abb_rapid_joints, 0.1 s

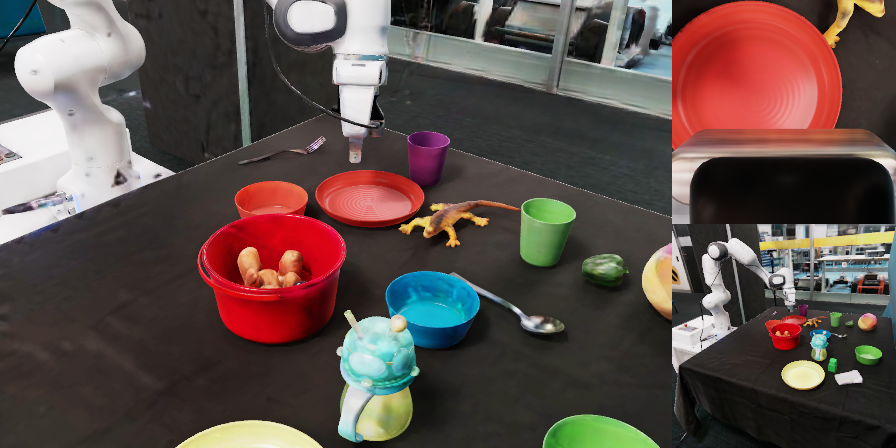R joints 11 2 10 -131 -23 135 47, 502 170 100, 16 -22 -96, 57 -77 27, 53. Camera 1103 -588 530, -56 66 -51, 76 65 1
MoveAbsJ [11.5,1.8,10.5,-130.7,-22.7,135.2,47.2], vmax, fine, tool0;
g_MoveTo 52.6;

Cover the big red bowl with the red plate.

MoveAbsJ [15.3,2.6,13.8,-131.9,-29.0,135.3,56.5], vmax, fine, tool0;
g_MoveTo 52.1;
